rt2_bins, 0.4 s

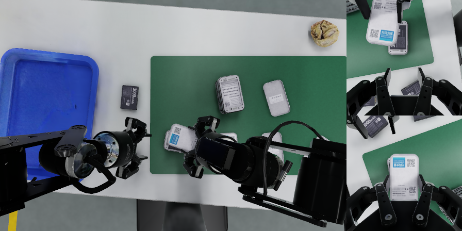R 252 -5 106, 7 36 -93, 96 -28 -3, 59. L 230 108 91, -5 -36 -93, -99 14 0, 57. Camera 307 31 695, 1 1 -100, 4 -100 -1

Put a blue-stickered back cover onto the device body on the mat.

0 129 127 128 128 129 127 100 128 128 128 128 128 128 91
